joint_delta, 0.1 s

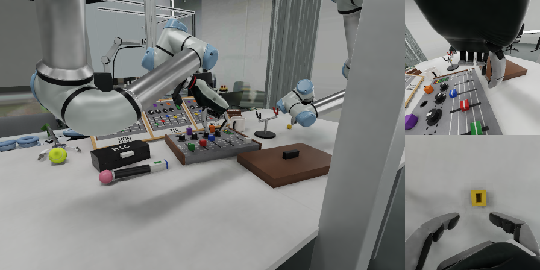R joints 31 -86 102 -291 -64 -2, 412 -689 45, 27 8 -96, 26 -97 0, 44, tips 28 102 207, 30 159 208, 11 102 144, -14 105 142, -31 108 141. L joints -34 -139 -109 44 139 143, 325 27 140, 0 0 -100, -20 -98 0, 45, tips -31 93 213, -33 151 214, -14 98 148, 10 103 143, 26 109 141. Camera -361 557 398, 78 -54 -31, -57 -82 0

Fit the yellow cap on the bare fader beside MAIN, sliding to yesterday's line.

R499495496526521501508t500500500i500499500m500500500r500500500 L500500500500500500507t500501500i500500500
